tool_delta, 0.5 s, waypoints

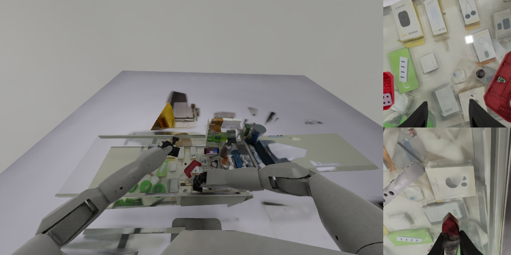R 37 928 209, -20 98 3, -17 0 -99, 15. L -124 749 401, 10 93 36, 96 0 -27, 37. Base. Camera 941, 1 75 66, 100 -1 0

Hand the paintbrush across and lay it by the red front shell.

R495504480499499503485 L496509505500501500501 B500500501
